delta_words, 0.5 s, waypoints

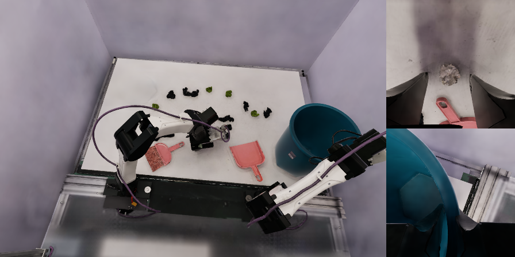R 535 703 233, 68 70 23, 24 8 -97, 10. L 29 927 396, 25 97 4, 12 1 -99, 57. Camera 947, 1 89 46, 100 -1 0

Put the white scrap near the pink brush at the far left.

R left 1 down 2 near 1 tipnear 1 ccw 1 tipleft 1 close 10 L tipnear 1 close 7
